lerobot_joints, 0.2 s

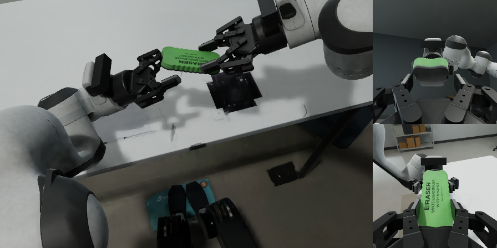R joints -70 61 88 -117 -2 143 -118, 629 -63 297, 16 87 -46, 98 -21 -5, 47. L joints 3 52 -2 -86 -102 62 84, 638 7 276, -15 -86 49, -98 19 4, 66. Camera 209 86 769, 50 -12 -86, -24 -97 0
{"right_j1.pos": -70.3, "right_j2.pos": 60.9, "right_j3.pos": 88.3, "right_j4.pos": -116.7, "right_j5.pos": -1.7, "right_j6.pos": 143.2, "right_j7.pos": -117.7, "right_grip.pos": 55, "left_j1.pos": 2.9, "left_j2.pos": 51.8, "left_j3.pos": -2.0, "left_j4.pos": -86.4, "left_j5.pos": -101.8, "left_j6.pos": 62.3, "left_j7.pos": 84.4, "left_grip.pos": 78}

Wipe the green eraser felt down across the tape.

{"right_j1.pos": -70.1, "right_j2.pos": 58.9, "right_j3.pos": 87.1, "right_j4.pos": -117.7, "right_j5.pos": -3.8, "right_j6.pos": 145.7, "right_j7.pos": -117.7, "right_grip.pos": 8, "left_j1.pos": 6.0, "left_j2.pos": 53.1, "left_j3.pos": -1.5, "left_j4.pos": -84.3, "left_j5.pos": -101.2, "left_j6.pos": 60.4, "left_j7.pos": 79.7, "left_grip.pos": 100}
